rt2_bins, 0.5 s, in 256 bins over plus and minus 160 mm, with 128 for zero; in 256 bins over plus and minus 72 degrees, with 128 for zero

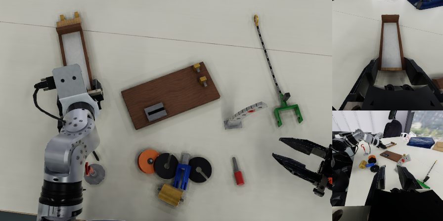R 228 -193 108, 37 91 -19, 92 -38 -1, 25. L 343 188 10, 76 29 -58, 36 -93 1, 52. Camera 59 -22 681, 35 4 -94, 12 -99 0

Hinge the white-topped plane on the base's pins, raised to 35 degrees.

0 128 128 128 128 128 128 172 128 128 164 128 128 128 120
